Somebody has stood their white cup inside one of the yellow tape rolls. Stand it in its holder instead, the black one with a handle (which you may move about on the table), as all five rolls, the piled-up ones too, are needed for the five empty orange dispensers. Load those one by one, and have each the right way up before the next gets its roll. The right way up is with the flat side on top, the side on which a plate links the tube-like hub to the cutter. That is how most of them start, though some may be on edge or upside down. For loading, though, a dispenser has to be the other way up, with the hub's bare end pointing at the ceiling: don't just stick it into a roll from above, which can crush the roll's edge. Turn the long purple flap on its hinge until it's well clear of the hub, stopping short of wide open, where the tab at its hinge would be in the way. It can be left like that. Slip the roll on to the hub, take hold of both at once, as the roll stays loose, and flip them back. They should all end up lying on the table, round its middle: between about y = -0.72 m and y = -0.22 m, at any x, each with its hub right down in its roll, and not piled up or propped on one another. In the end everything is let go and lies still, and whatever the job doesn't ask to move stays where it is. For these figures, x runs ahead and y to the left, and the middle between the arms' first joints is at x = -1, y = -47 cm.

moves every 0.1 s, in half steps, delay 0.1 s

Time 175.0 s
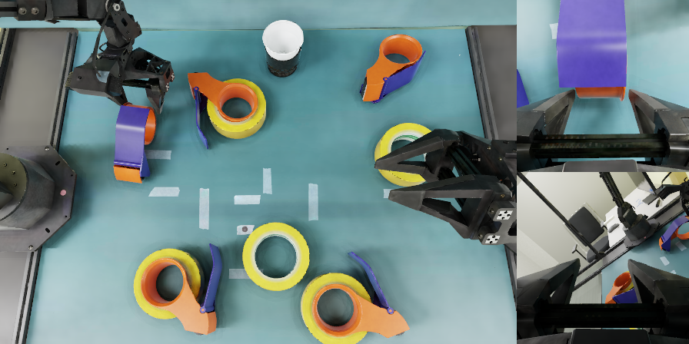C574 R529596273400499503502564577054 L435663329496593463401503517048

L500504494498500501460
L500504494496502501460
L500502494498502501460
L500504494498500501460
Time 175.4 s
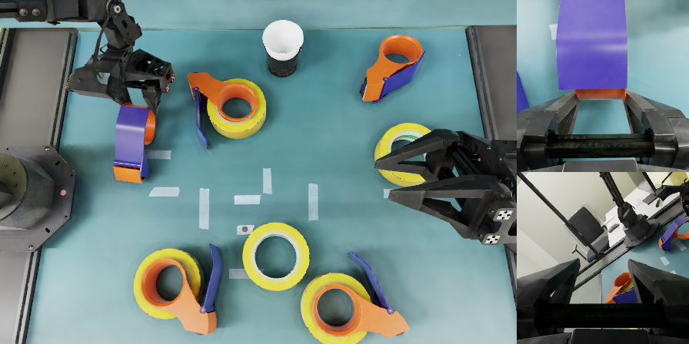C574 R529596273400499503502564577054 L435663329496593463401503517045

L500486494
L500468494
L514446484503500501490
L529430479511498500490
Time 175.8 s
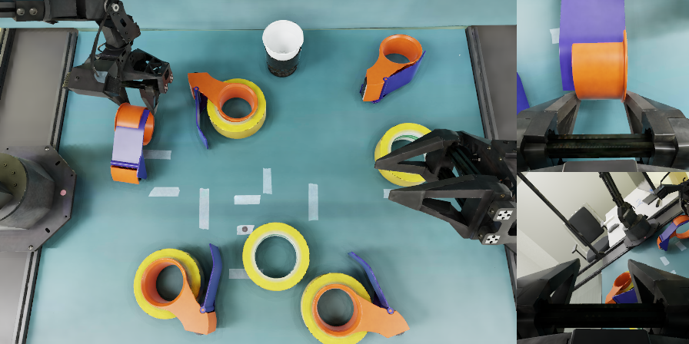C574 R529596273400499503502564577054 L434660328495592462401502516045

L535432479513500500490
L541436472516500498490
L544438469519496500490
L549438465521496499490
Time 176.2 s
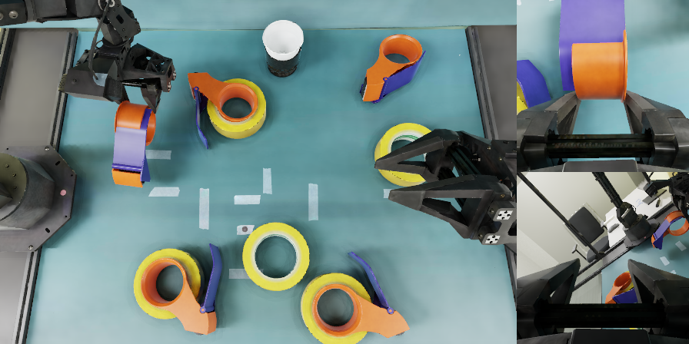C574 R529596273400499503502564577054 L439651324495595469401500515045

L551440460522498496490
L555440459524498496490
L555440459524496496490
L555438459524496496490
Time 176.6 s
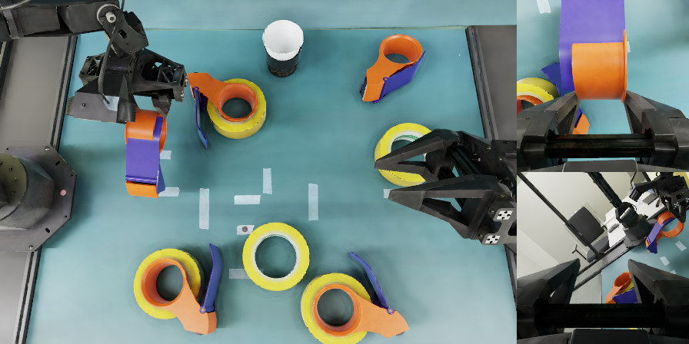C574 R529596273400499503502564577054 L447642316496598482401498512045

L555438459524498496490
L557438458524498496490
R489506506502502499479 L557438458521498494490
R478512514504504501479 L557438458523496494490
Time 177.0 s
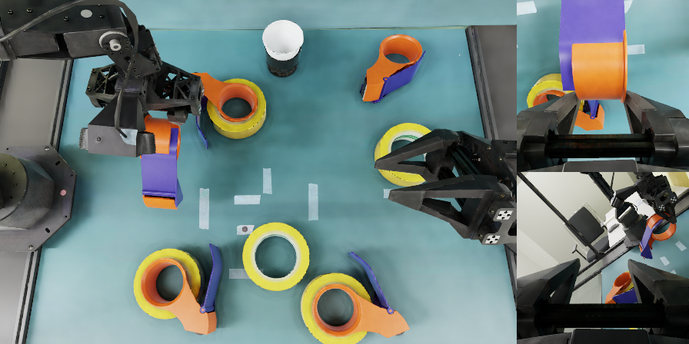C574 R529596273400500503502564577050 L456633309496600496401497510045

R469514520507506502488 L557438458523496494490
R457522522510504503500 L556440456524496496490
R446528522511502502500 L556442456522496496490
R441532524511502502500 L557442458522496496490
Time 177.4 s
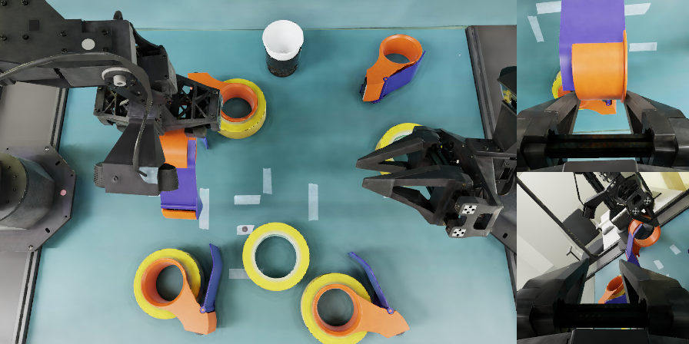C574 R522601277400500506504561579034 L466622300498599512400497506045

R443534519510498503500 L558444460522496496490
R448530510505496502500 L555450463519496495490
R456524507503494503500 L548456468515498495490
R472512504 L535466479511498496490
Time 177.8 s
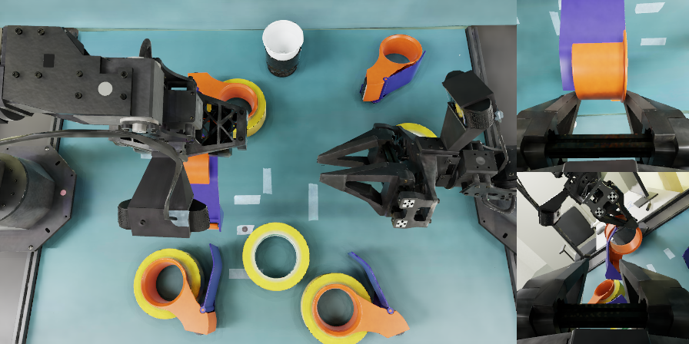C574 R513608280400500505504558581034 L474616294498598522400497504045

R475504503 L531472485509498495490
R477502500 L532474488507496495490
R477500502499498503500 L529476487507496495490
R481500500 L528478488504498494490
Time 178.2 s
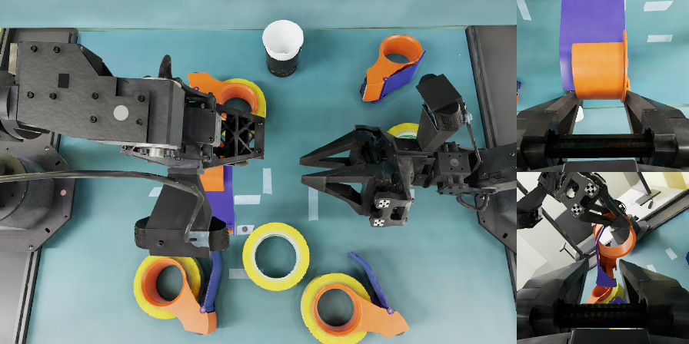C574 R508611280400500503502558582034 L479612291498596527400497503045

R484498504 L524480489504498494490
R490496502 L519482493502498495490
R490492502 L518486496
R487488500 L520486497
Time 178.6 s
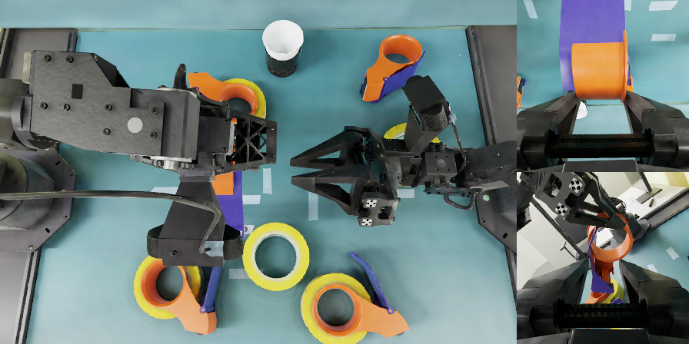C574 R505612281400501503502558582034 L481611290498596528400497502045

R485486501 L522488496
R490488502 L518488498
R496490499 L512488498
R498490501 L508486499
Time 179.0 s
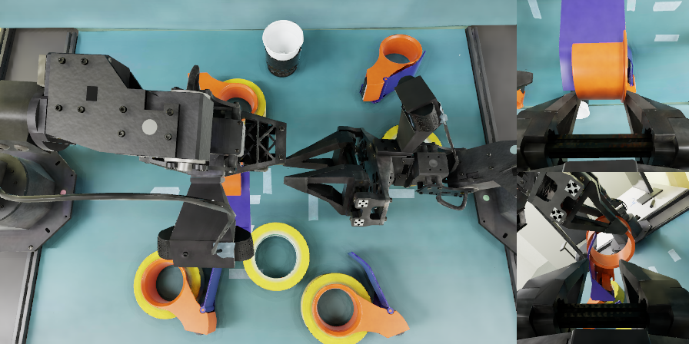C574 R503612281400500503502558582034 L483612290498596528400497502045

R500490500 L506486500
R500490500 L506486500
R501488502 L506486500
R501488502 L506486500
R503490501 L506488500
R503490501 L506488500
R502488499 L506488498
R502488499 L506488498
R502490499 L506488498
R501488502 L506488500
R503490501 L506488498
R502490499 L506490498
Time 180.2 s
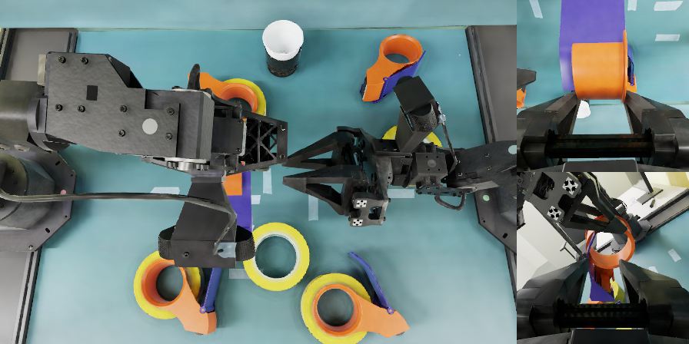C574 R503612281400500503502558582034 L484611290498596529400498502045

R502490499 L504490499
R502490499 L504492499
R501488502 L504492499
R503490501 L504492499
R502490499 L504492499
R500488500 L504492499
R503490501 L504492499
R503490501 L504492499
R502490499 L504492499
R502490499 L503494497
R503490501 L501494497
R503490501
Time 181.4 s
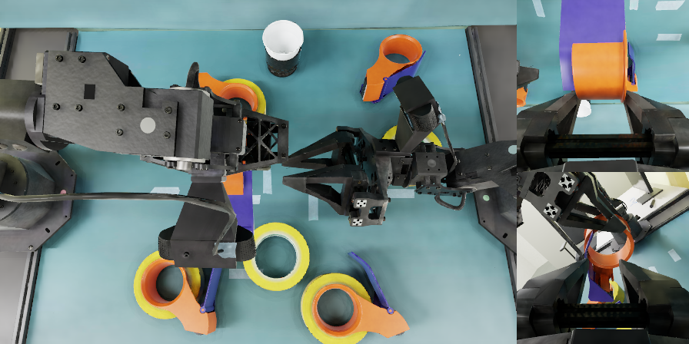C574 R503612281400500503502558582034 L484610290499596529400499502045

R503490501
R502490499
R502490499
R503490501
R476498498497498503500
R449506493493494505500
R443506495493496505500
R451498499
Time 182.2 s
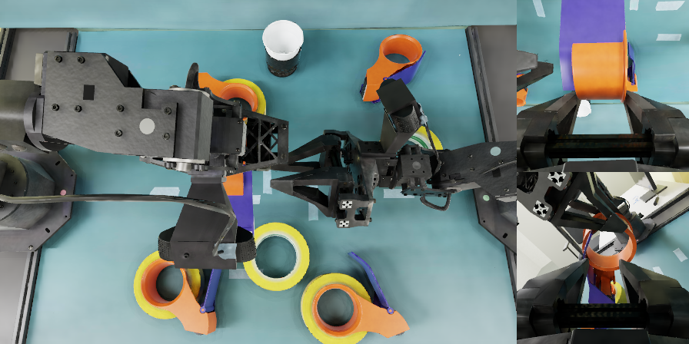C574 R498614280400500501500560580034 L484610290499596529400499502045

R466492500
R477490500
R487488498
R494488494
